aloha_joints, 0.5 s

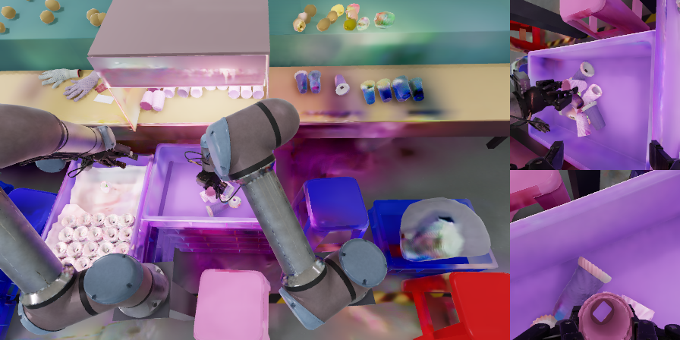R joints 118 -35 99 -145 -77 56, 423 137 -201, -23 12 -97, 48 88 0, 49. L joints 108 -60 115 -132 -128 25, 479 426 1, 4 -63 -77, 5 77 -63, 88. Camera -150 -45 937, 51 -1 -86, -6 -100 -2
[1.880, -1.053, 2.002, -2.309, -2.229, 0.431, 1.00, 2.056, -0.618, 1.730, -2.533, -1.346, 0.983, 0.56]

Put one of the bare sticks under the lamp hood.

[1.880, -1.052, 2.002, -2.312, -2.227, 0.431, 1.00, 2.116, -0.854, 1.813, -2.476, -1.478, 0.641, 0.10]
